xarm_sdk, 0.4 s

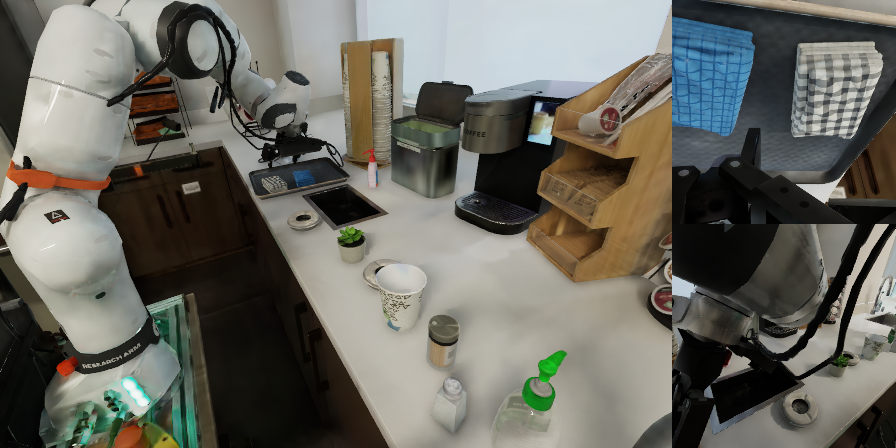R 482 551 110, -10 53 -84, -99 -7 8, 88. Camera 202 -547 484, 34 80 -49, 90 -43 -9
arm.set_servo_cartesian([482.0, 551.1, 110.5, 174.7, 32.1, -88.9])
arm.set_gripper_position(850)

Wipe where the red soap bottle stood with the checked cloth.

arm.set_servo_cartesian([477.6, 562.4, 100.8, 178.3, 36.7, -82.5])
arm.set_gripper_position(849)
